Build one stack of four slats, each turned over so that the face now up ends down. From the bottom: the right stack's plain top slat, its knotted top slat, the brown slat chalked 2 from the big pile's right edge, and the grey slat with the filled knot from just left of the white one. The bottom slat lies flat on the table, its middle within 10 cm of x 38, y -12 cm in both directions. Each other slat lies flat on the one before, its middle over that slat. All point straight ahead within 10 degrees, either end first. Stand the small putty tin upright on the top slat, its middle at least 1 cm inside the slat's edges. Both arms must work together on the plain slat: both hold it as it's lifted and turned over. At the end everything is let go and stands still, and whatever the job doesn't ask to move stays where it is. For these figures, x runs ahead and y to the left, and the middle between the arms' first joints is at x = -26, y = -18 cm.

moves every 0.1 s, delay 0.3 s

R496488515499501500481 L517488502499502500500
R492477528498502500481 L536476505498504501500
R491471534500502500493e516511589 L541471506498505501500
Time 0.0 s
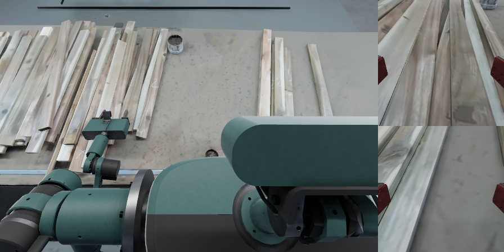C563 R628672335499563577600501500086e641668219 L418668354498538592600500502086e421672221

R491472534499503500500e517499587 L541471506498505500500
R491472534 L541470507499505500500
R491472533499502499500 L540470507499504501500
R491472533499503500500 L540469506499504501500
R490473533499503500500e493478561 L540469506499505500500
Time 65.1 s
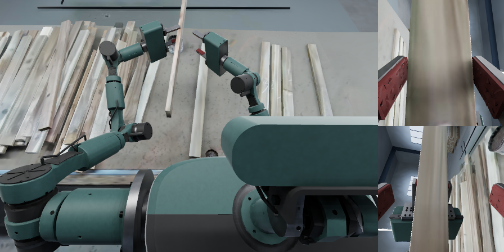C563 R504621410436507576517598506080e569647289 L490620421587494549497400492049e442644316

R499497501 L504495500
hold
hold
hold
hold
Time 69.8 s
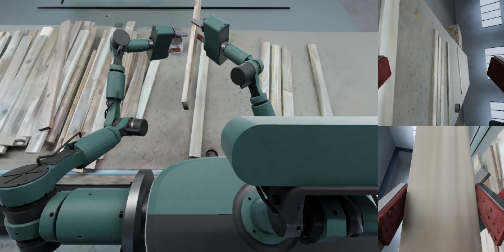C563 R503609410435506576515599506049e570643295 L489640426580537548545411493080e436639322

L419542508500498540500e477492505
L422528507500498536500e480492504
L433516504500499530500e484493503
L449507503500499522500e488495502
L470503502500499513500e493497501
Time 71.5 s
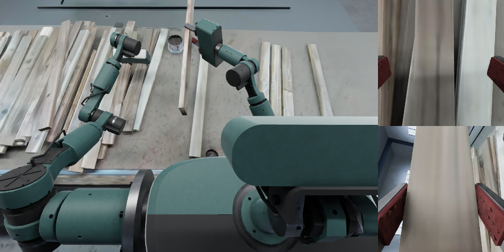C563 R495612406432513572525597506049e571642297 L433674432503587549600499496080e418632326

R481551474498495471490e504488512
R495556480498497469490e503487512
R511558486499500468490e503487511
R525555493500503468490e503488510
R536549500500506469490e502487509
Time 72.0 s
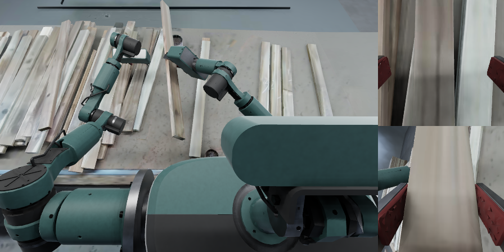C563 R479634390437548560565575508049e572636303 L433674432503587549600499496080e418632326

R544539505501508471490e502488508
R548530508503509474490e502490507
R547520509503509478490e502493505
R542512509503508482490e501493504
R531506507503507487490e500495503
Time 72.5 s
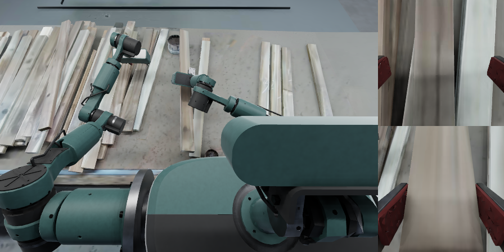C563 R494659388475573563595531502049e573630307 L433674432503587549600499496080e418632326

R518502504502504492490e499496501
R507500502e500499501
hold
hold
hold
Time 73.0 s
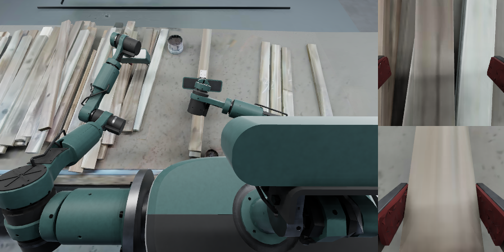C563 R514666392506573568599502489049e574627309 L433674432503587549600499496080e418632326

hold
R500506500 L500505502500500500487
R500512500 L499509503500500500487
R500513500 L499509503500500500495
R500512500 L499508503
R500511500 L499507503
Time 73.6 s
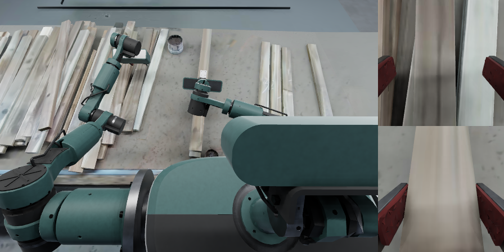C563 R514667392506573568599501489049e574627309 L432675432503587549600499496070e418632326

R501510500e497508493 L499506502
R500508500e496508492 L499505502501499500500
R499506499 L499504502
R500505499 L500504501
R500506500 L500504501
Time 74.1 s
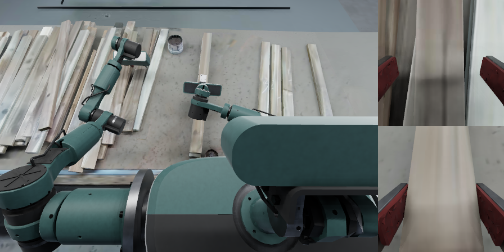C563 R515674393507573568599501489049e573630307 L431679434503587550600499496067e418632327

R500506500 L500504501
R500505500 L500504502
R500505500 L500504502
R500505500 L499503501
R500504500 L500502501
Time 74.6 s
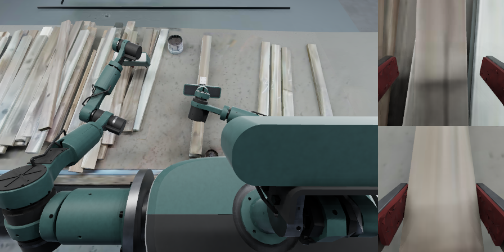C563 R515677392507573568599501489049e573632305 L431681435502586550600500496067e419632326

R500504500 L500502501
R500503500e497504494 L500502501
R500503500e497504494 L500502501
R499503499 L500502501
R500503499 L500502501
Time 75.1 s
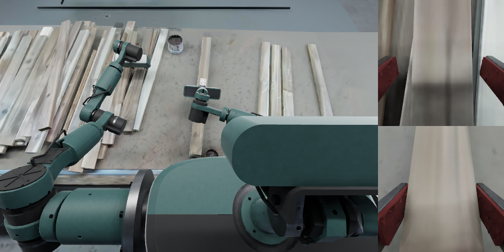C563 R515679392507573568599501489049e572632305 L431683435502587550600500496067e419632326

R500503500 L500502501
R500503500 L500502501
R500503500 L501502501
R500503500 L501502501
R500503500 L500502501
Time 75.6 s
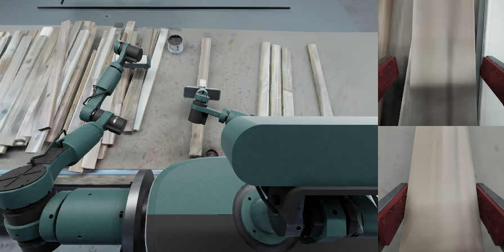C563 R515681392507573568599501489049e571633303 L431685435502587550600499497067e419632327

R500503500 L500502501
hold
hold
hold
hold
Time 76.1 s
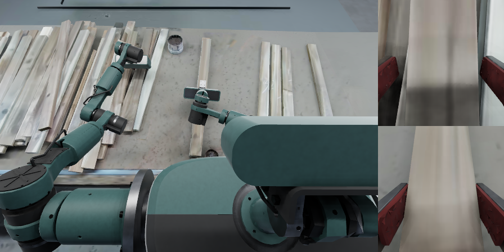C563 R515682392507573568599501489049e571634303 L431686436502587550600499497067e420632327

hold
R500500500500500501536 L500500500500500500460
R500500500500500501536 L500500500500500500460
R500500500500500500527 L500500500500500499460
R500500500500500500509 L500500500500500500460
L500500500500500500460
L500500500500500500460
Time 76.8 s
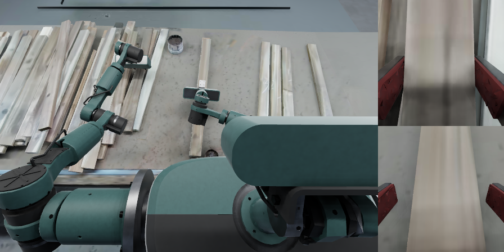C563 R514682392506573569599502490079e571634303 L431686436502586550600500497049e420632327

hold
R500489501500500502500 L502487500500500498490
R499477501500500504500 L505474500500500496490
R497471504502500511500 L512468502502499491490
R496469506503500517500 L518465503503497486490
R497474507503500518500 L520471503502497485490
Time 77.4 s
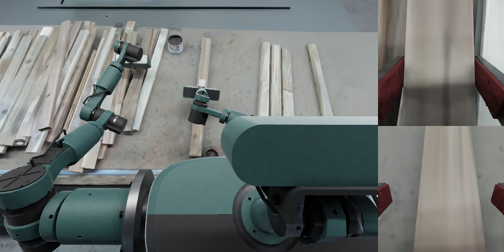C563 R513678392504573569599504490084e573634304 L432683435504587549600498496049e419631327

R496480507503500518500 L520476503503498484490
R496482507503499518500 L520479502503498484490
R496483507503499518500 L521482501502498484490
R495482507503500518500e511515494 L523480500502499483490
R495481508503500517500e508514493 L523479499502500482490
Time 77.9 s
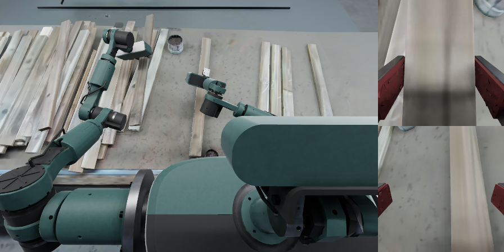C563 R510663395481566573593535492084e583640308 L441667437523581554596472499049e419630327

R495481507503499516500 L524479497501501481490
R495481507503499516500 L524478496501501481490
R495481508502500515500 L523478495501501482490
R496480508502500514500 L523479494500502482490
R495480507503499513500 L524478493500503481490
